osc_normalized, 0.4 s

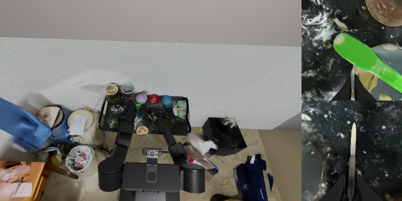R 501 -10 18, 46 30 -83, 59 -81 3, 17. L 604 213 58, 28 8 -96, 65 -75 13, 4. Camera -118 10 1331, 54 1 -84, 4 -100 1

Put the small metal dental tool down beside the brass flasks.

[-0.005, 0.001, -0.021, 0.000, -0.001, 0.000, 0.64, 0.000, 0.000, 0.000, 0.000, 0.000, 0.000, 1.00]
